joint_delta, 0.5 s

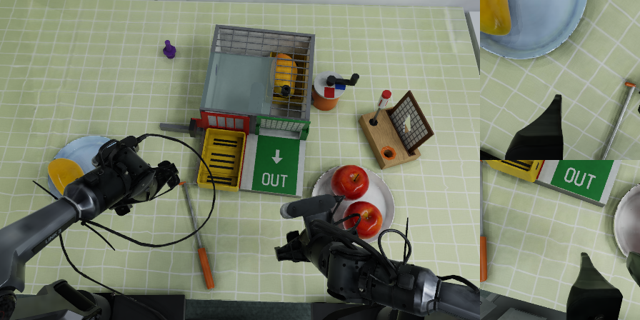R joints 71 65 -35 -29 49 73, 149 -119 116, 41 12 -91, 28 -96 0, 43. L joints -33 81 -45 14 52 -74, 234 202 82, 17 10 -98, 55 -84 1, 83. Camera -6 0 850, 38 2 -92, 4 -100 0

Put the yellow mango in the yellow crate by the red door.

R500500500500500500499 L662473500491484627501
